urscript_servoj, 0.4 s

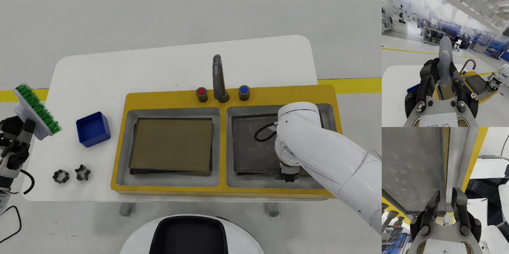R joints -48 -36 19 -85 121 51 -51, 374 -319 86, 0 0 -100, -100 -2 0, 28. L joints 125 -50 -88 -119 43 -9 23, 398 248 376, 91 -36 19, -41 -87 29, 22. Camera 145 -211 867, 42 17 -89, 4 -98 -17
servoj([-0.8452, -0.6197, 0.3333, -1.4913, 2.1149, 0.8901, -0.8975]) # right
rq_move(192) # right
servoj([2.1772, -0.8643, -1.5401, -2.0702, 0.7484, -0.1643, 0.3941]) # left
rq_move(205) # left

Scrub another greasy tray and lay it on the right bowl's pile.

servoj([-0.7388, -0.6615, 0.3029, -1.6510, 2.3965, 0.7799, -1.2049]) # right
rq_move(191) # right
servoj([2.1805, -0.8157, -1.5873, -2.0495, 0.4987, -0.3054, 0.3078]) # left
rq_move(255) # left
